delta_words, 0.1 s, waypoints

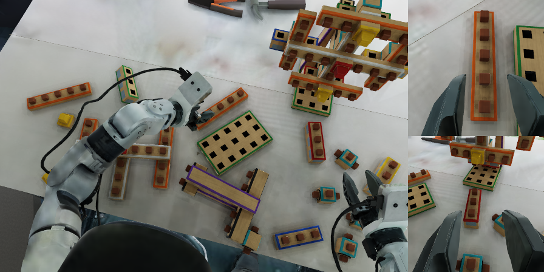R 287 545 142, -7 32 95, 100 1 7, 39. L 4 625 328, 61 66 45, 60 -1 -80, 38. Camera 687, 0 92 38, 100 0 0

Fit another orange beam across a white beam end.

R right 1 tipright 1 L right 1 down 1 tipaway 0 close 1
